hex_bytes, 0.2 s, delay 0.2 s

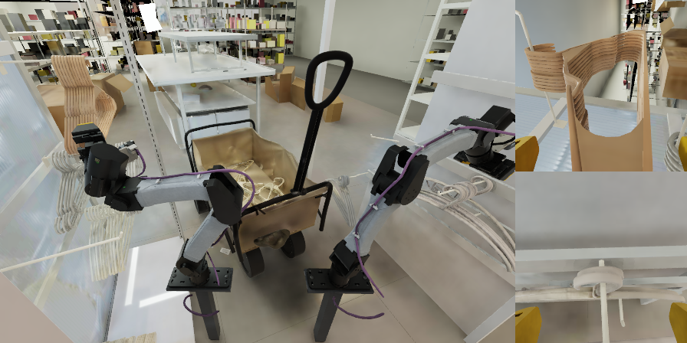R 735 393 616, 73 65 23, 31 -1 -95, 79. L -461 274 583, -44 -26 86, -11 97 23, 87. Camera 1053, 0 55 84, 100 1 0

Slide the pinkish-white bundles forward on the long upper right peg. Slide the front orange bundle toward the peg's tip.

7FE7FF7FC8008008002488008008008008008000D5
